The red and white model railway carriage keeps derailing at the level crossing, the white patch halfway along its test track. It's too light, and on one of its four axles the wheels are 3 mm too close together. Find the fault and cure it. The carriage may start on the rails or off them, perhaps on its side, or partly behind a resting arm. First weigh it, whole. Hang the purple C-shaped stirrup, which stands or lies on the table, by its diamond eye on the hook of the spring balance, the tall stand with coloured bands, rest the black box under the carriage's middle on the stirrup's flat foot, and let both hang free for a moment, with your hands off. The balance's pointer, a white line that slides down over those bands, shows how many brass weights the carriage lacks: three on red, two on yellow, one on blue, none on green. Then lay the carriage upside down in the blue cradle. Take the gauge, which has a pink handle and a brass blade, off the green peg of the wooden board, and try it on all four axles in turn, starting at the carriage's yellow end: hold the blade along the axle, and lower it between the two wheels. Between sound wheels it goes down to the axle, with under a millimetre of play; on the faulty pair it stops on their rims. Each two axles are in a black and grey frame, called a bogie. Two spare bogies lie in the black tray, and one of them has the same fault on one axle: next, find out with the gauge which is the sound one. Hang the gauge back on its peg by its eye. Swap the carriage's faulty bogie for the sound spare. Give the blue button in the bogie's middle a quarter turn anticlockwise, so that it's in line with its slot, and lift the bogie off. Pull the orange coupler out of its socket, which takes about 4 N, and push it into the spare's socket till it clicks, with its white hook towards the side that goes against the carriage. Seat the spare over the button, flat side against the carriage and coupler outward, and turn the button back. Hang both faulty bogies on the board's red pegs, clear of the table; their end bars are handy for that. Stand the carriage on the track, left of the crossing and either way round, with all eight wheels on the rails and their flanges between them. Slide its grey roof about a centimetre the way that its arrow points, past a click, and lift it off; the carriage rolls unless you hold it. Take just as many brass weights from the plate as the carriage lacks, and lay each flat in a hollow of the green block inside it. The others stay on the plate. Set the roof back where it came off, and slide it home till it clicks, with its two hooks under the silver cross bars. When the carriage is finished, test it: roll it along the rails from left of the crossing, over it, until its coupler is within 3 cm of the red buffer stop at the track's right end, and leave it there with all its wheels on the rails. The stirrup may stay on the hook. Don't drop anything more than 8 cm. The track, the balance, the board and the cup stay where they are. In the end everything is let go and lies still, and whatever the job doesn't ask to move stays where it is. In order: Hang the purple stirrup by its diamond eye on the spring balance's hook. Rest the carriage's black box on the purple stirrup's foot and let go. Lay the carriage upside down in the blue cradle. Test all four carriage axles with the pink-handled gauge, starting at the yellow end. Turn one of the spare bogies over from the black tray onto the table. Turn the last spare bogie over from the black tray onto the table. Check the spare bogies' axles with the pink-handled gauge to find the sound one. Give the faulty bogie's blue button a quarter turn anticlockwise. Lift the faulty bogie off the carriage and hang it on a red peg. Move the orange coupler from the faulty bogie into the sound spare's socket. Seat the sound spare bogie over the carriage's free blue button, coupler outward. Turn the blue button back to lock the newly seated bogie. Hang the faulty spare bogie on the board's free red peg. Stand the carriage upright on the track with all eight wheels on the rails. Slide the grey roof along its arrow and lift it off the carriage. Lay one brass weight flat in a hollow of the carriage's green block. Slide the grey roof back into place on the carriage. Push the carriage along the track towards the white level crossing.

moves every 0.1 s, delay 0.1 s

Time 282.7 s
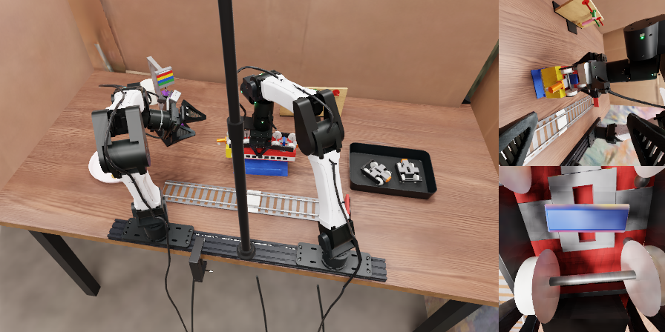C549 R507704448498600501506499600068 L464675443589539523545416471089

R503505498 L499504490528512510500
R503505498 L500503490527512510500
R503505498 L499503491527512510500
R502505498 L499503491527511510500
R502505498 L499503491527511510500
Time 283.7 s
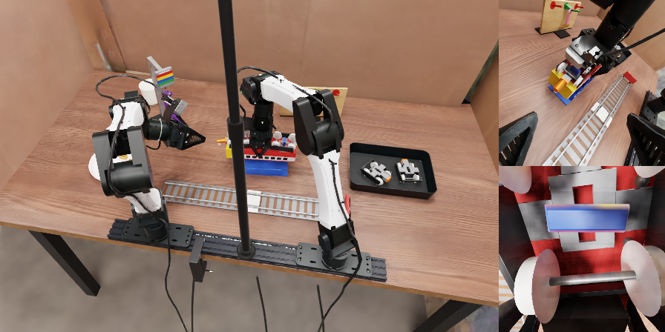C549 R507705448498600501506499600068 L463677434585545528546464419089

R501502498 L500502494519509507500
R501502498 L500502494518508507500
R501502498 L500503493519508507500
R501502498 L500502494517507506500
R500500499 L500501495516507506500
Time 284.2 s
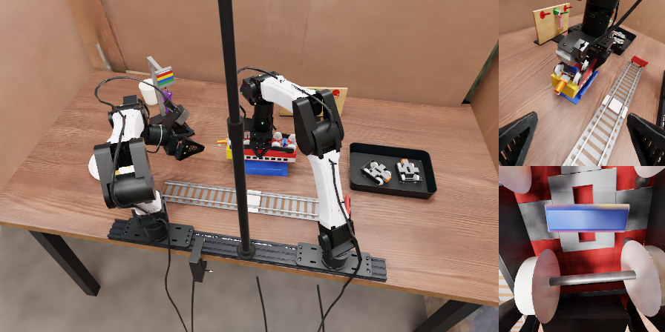C549 R508705448499600500506500600068 L463678431583547531540489409089

L499501496515507506500
L499501498511506504500
L500501499507504502500
L500501500504503501500
hold
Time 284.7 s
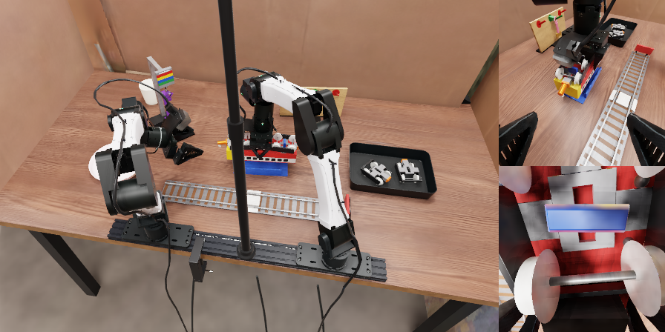C549 R508706447499600500506500600068 L463678430582547532536502407089

hold
hold
hold
hold
hold
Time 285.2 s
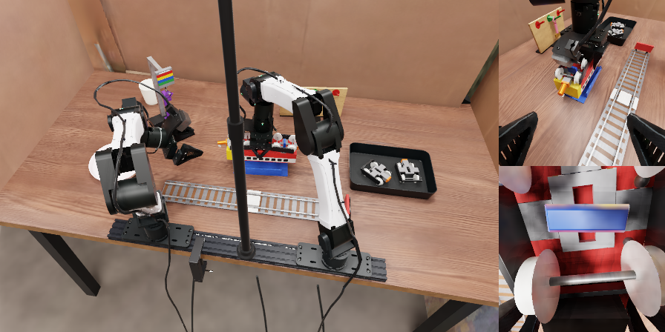C549 R508706447499600500506500600068 L463678430582547532534504406089

hold
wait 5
R501506500
R502514499499500499490
R503518497
R505522493496501497490
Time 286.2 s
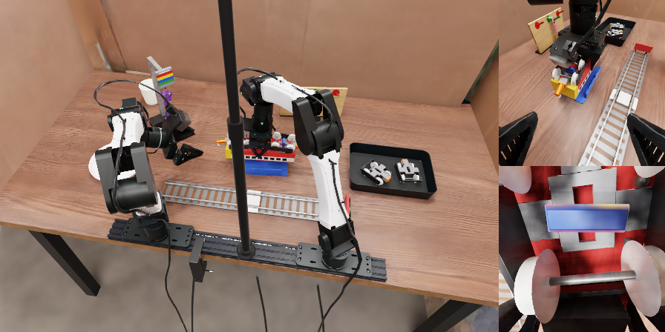C549 R507707449498600502506498600068 L463678430583547532534503406089

R505524493496501497490
R505524493496501497490
R505522493497501498490
R504520494497500498490
R504518494497500498490
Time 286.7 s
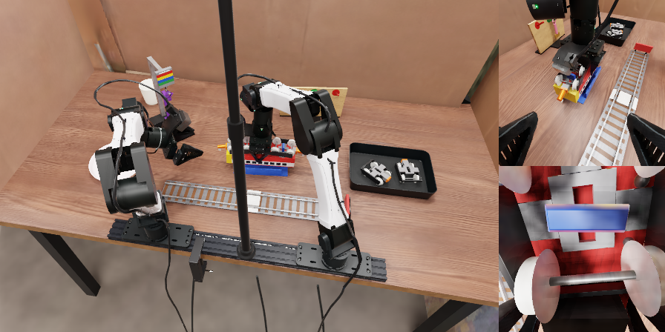C549 R507712449499600501507499600068 L463678430583547532534503406089

R504517494497500498490
R504512494497500498490
R503508495498500499490
R503507496498500499522
R503507495498500499522
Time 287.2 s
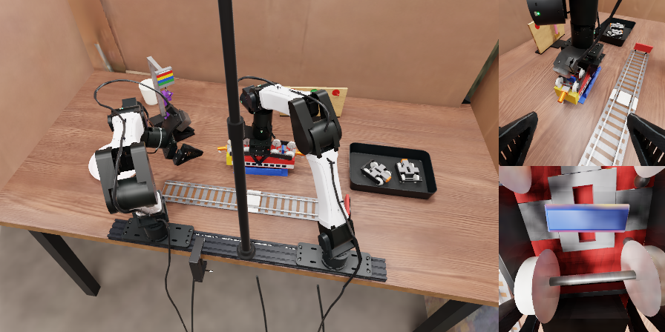C549 R507714449499600501507499600070 L463678430583547532534503406089

R503507495498500499519
R503507495
R503507495
R503507494
R503491496499500499500
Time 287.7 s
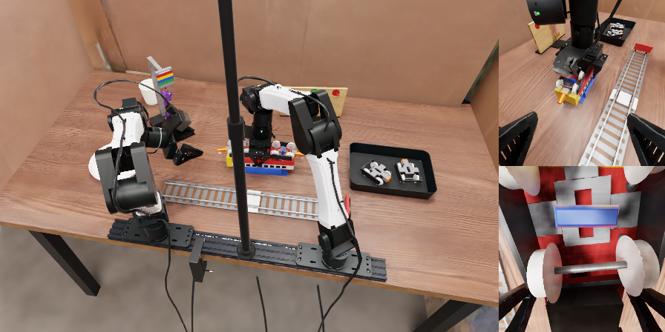C549 R507714449499600502507498600089 L463678430583547532534503406089

R502476497500500500500
R501466499
R498458505504500502500
R498460506504500502500
R499466506503500501500
